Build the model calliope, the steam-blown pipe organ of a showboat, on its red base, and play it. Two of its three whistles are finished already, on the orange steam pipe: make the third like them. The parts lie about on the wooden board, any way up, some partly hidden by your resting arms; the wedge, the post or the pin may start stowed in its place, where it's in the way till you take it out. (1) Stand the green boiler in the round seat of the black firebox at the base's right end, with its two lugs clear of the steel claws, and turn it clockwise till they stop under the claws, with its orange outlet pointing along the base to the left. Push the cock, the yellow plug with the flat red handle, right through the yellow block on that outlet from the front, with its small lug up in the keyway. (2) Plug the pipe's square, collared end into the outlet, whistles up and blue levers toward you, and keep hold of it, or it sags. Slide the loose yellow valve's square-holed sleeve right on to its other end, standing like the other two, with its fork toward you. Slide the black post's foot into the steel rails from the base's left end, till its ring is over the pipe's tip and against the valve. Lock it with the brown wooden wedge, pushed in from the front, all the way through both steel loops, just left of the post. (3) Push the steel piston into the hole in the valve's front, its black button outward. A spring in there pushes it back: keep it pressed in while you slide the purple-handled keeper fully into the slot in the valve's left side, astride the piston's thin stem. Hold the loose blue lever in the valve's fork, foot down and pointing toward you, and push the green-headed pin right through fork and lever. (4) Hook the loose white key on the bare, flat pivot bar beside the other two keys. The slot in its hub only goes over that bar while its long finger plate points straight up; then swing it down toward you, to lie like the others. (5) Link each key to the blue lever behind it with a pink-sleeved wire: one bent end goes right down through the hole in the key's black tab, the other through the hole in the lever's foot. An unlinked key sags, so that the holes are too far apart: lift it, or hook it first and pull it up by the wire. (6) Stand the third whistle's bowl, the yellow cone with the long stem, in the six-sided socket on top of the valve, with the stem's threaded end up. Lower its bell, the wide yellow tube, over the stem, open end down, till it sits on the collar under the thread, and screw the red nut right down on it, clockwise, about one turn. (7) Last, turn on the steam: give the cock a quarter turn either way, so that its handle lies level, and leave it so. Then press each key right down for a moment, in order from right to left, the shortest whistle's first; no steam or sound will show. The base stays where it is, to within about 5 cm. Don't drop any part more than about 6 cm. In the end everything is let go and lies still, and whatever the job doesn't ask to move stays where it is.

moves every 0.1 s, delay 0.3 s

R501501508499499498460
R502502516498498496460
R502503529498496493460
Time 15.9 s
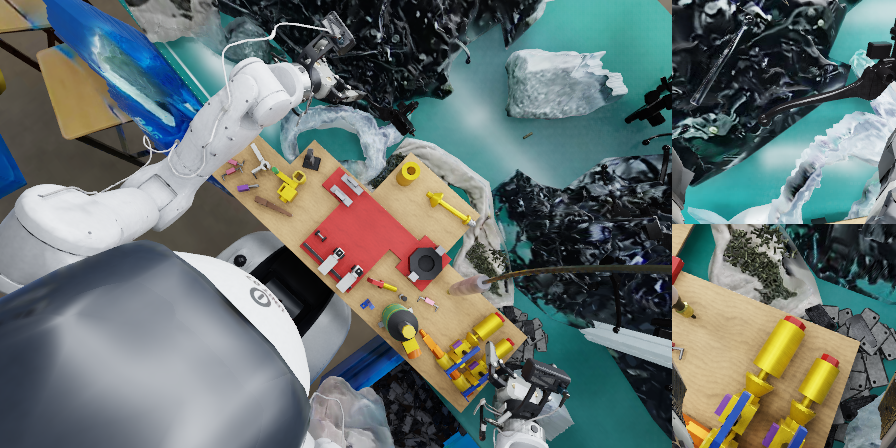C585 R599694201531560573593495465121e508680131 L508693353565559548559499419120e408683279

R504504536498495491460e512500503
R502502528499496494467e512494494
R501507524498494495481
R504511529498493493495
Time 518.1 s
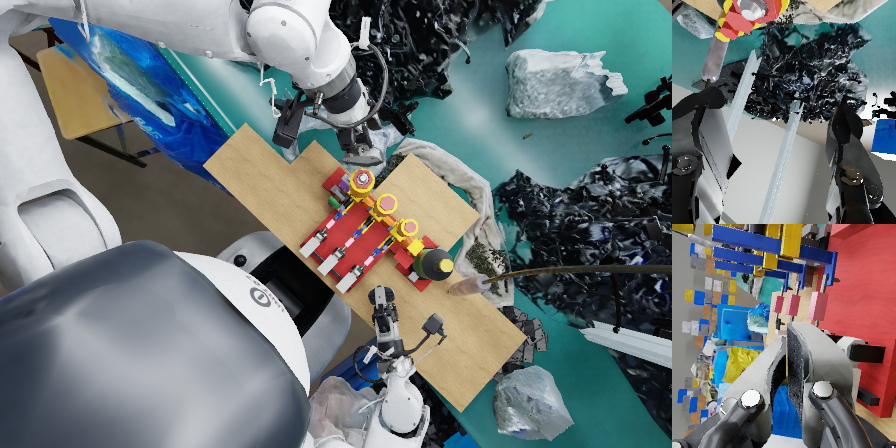C585 R525705233481520596537592488000e505657109 L516645295543584468517527595058e410578315

R495492494492485491500
R495493495492485491500
R495493495492485491500
R495493496492485491500
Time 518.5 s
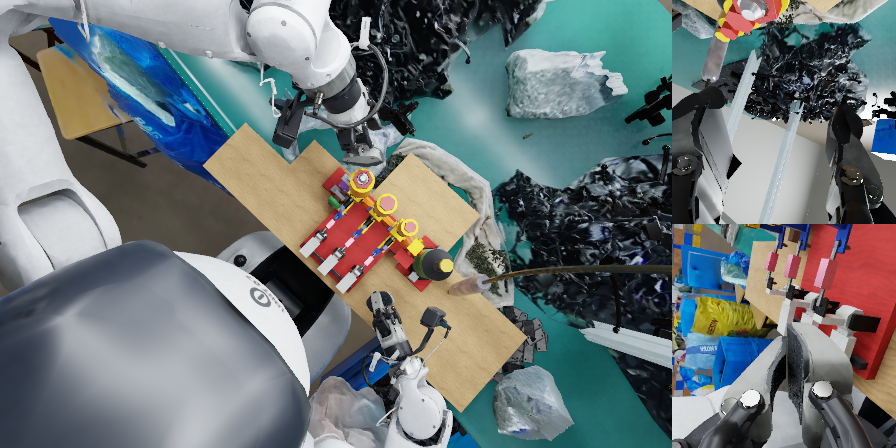C585 R523703230465534587551585487000e515652108 L516645295543584468517527595058e410578315

R496493497491485491500
R496493497491485490500
R497492498492485490500
R496493498492486491500
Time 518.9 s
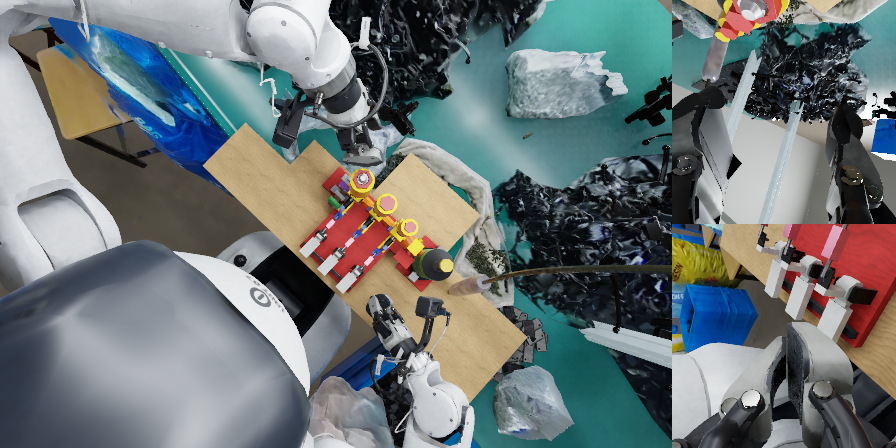C585 R520701228453550573563577488000e527646110 L516645295543584468517527595058e410578315

R495494498491486491500
R494495499490485490500
R494496499490485490500
R495498498490485489500e545415559
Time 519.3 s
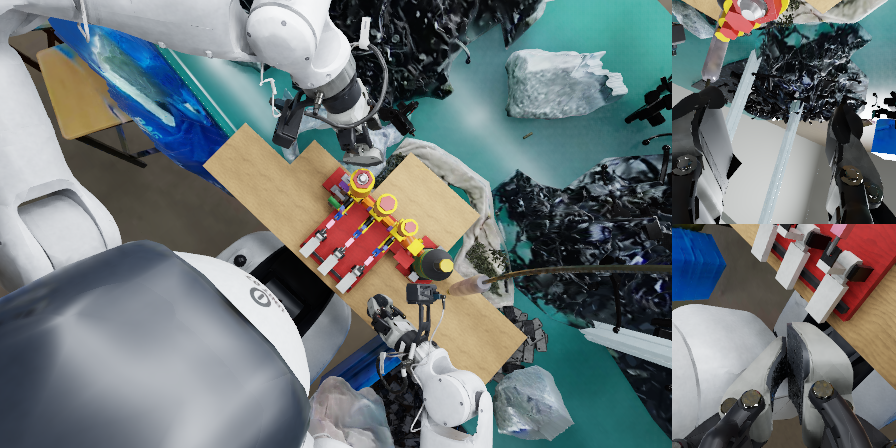C585 R519698226447564555574567493000e541637117 L516645295543584468517527595058e410578315

R493500497489485489500e529434559
R491500498490485489500
R489502500491485489500
R487503502491485489500
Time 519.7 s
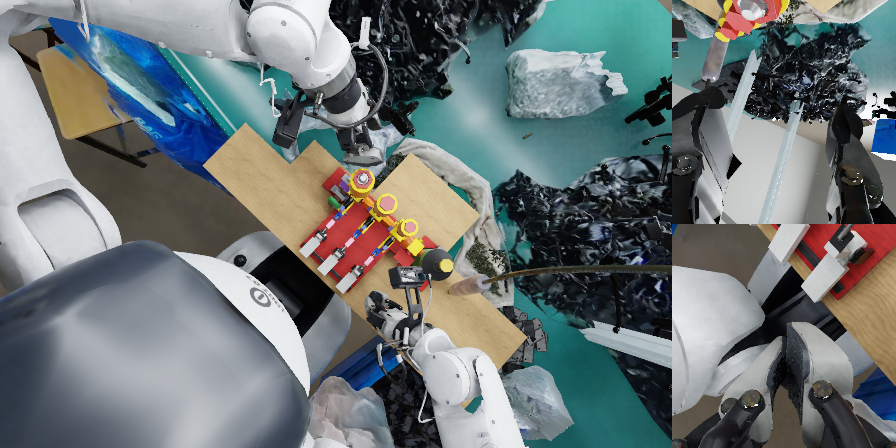C585 R517696227448578535583556500000e559611135 L516645295543584468517527595058e410578315

R484507503492486489500
R483512503492487487500
R482521503493489486500
R481527503495489485500
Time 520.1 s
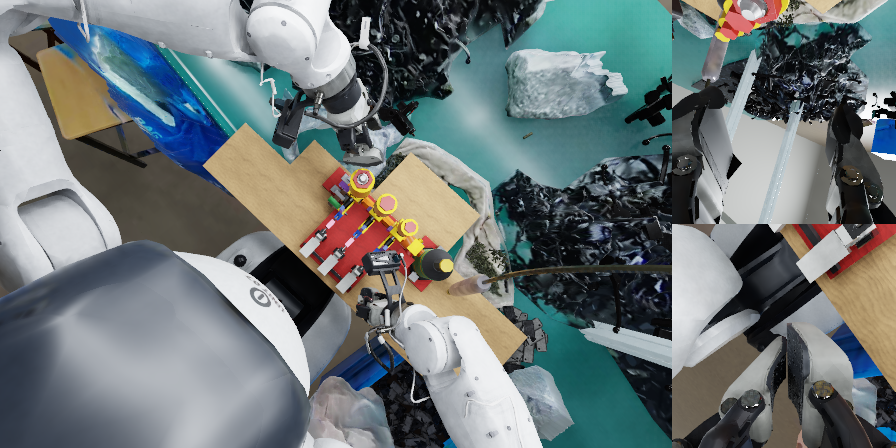C585 R513697227456589515590543510000e564597157 L516645295543584468517527595058e410578315

R485531502496492485500
R489529502498494487500
R493525501499495490500
R496515501499497495500
